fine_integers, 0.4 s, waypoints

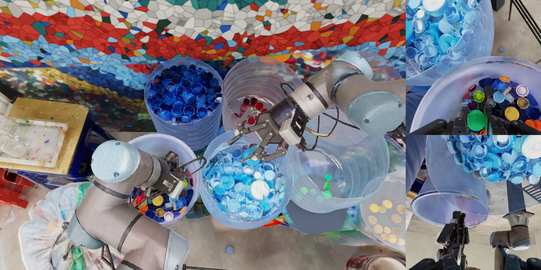R 486 -94 390, -23 82 -53, -94 -33 -10, 50. L 491 89 261, 8 -24 -97, -69 68 -23, 24. Camera 299 41 1005, 37 -9 -92, -23 -97 0
48616,-9444,39042,-19144,12805,9719,4988,49072,8851,26058,11729,-28633,4024,2401

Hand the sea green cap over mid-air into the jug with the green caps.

48954,-4222,38285,-17483,12388,11859,5033,48125,7240,30864,7261,-28942,11186,0
